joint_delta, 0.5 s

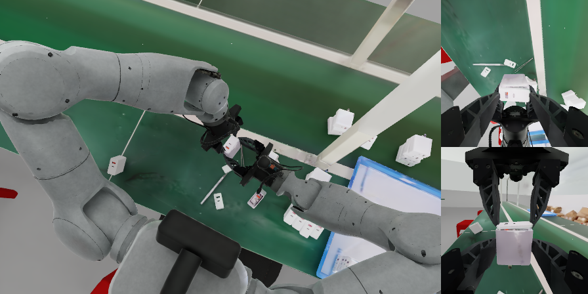R joints -167 51 120 -116 71 -45 -3, 324 58 169, 17 98 -13, 99 -16 3, 55. L joints 120 63 -117 -118 101 -15 40, 325 68 209, -2 -30 -95, 98 -18 4, 49. Camera 79 -28 1014, 26 14 -95, 46 -89 0

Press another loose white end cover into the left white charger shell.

R500500500500500500500460 L503501499501503501499515
